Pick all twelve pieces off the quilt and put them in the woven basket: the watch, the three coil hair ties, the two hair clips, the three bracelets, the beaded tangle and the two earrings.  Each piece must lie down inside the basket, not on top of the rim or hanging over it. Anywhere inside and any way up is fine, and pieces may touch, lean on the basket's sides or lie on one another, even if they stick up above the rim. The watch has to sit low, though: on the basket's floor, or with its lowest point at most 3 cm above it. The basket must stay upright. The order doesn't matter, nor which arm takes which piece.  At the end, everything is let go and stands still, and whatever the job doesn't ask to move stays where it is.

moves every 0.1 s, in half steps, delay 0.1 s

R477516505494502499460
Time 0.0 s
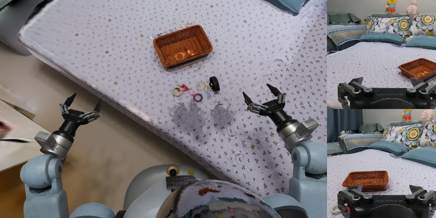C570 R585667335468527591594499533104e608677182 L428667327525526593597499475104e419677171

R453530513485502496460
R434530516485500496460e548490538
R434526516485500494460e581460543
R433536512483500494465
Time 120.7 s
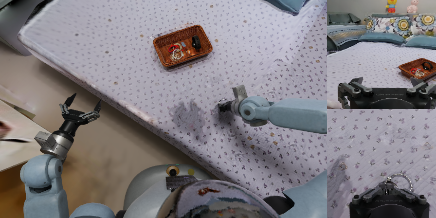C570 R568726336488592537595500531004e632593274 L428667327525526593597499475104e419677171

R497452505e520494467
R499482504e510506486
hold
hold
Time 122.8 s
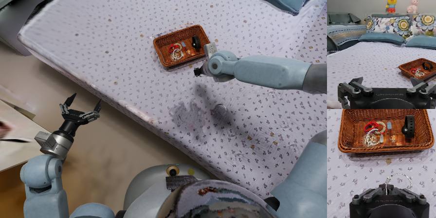C570 R538711376488591540595499531004e607592298 L428667327525526593597499475104e419677171

R458488563
R458490563504500501497
R460492560
R460496558
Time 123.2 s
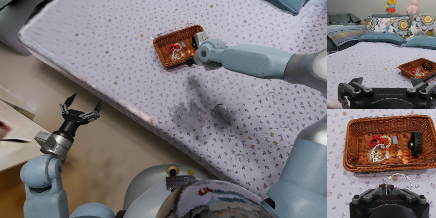C570 R529709387487590541595499531004e597594304 L428667327525526593597499475104e419677171

R456496561
R458496563
R460502562
R460506562504502501497
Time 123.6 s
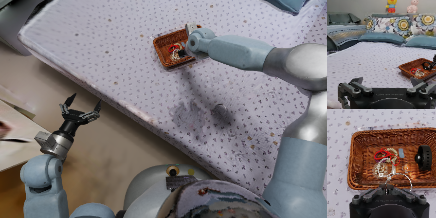C570 R519708400487590542595499532004e584599309 L428667327525526593597499475104e419677171

R462518558
R464526556
R471532549
R480530541
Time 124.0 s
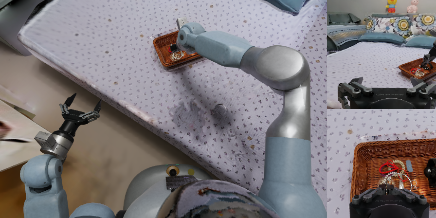C570 R511714410486589543595499532004e572606312 L428667327525526593597499475104e419677171

R486528532
R493516519
R496514513502502500497
R494514513
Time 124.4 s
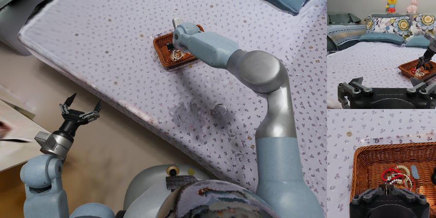C570 R509718415487589543595499531004e566613313 L428667327525526593597499475104e419677171

R490518512
R493514511
R497512510
R495512509
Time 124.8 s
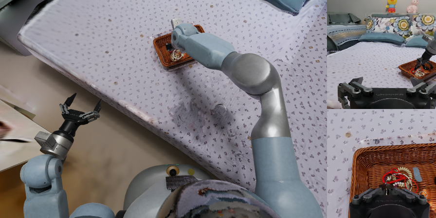C570 R508721417487589544595499530004e562616313 L428667327525526593597499475104e419677171

R493512507
R495512507
R499506506502500500519
R498502502502500500519
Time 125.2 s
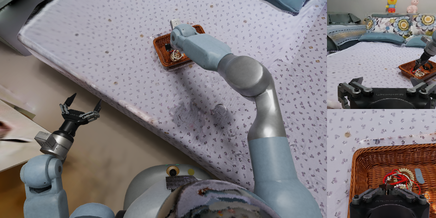C570 R507723418487589544595499530006e560618313 L428667327525526593597499475104e419677171

R498500502502500500515
R500500500500500500505
hold
hold
